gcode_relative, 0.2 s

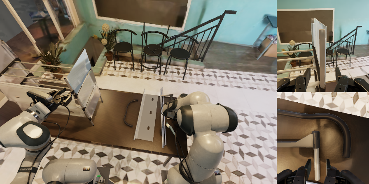R 492 -330 42, 8 2 -100, -99 -11 -8, 34. L 375 387 526, 92 -32 -23, -33 -94 0, 55. Camera -97 -42 1116, 63 3 -78, 4 -100 0

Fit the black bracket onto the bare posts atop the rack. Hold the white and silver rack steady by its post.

T1 G91 G1 X0.8 Y-0.1 Z-7.0 A0.0 B0.0 C0.0 S34.2
T2 G91 G1 X3.6 Y-1.4 Z-1.1 A0.0 B0.0 C0.0 S55.2
